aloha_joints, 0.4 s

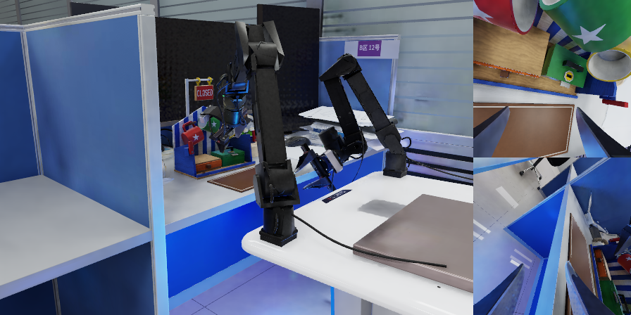R joints 24 120 9 83 -50 -83, 192 -73 1, 18 93 -33, 57 17 80, 50. L joints -35 111 86 -32 -1 -46, 402 21 101, 41 -31 -86, 11 -92 38, 85. Camera -442 910 365, 65 -71 -25, -74 -68 0
[-0.617, 1.937, 1.503, -0.556, -0.016, -0.801, 0.97, 0.425, 2.095, 0.149, 1.450, -0.868, -1.454, 0.57]

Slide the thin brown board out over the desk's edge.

[-0.682, 2.099, 1.632, -0.696, -0.172, -0.701, 0.98, 0.427, 2.096, 0.146, 1.463, -0.859, -1.452, 0.57]
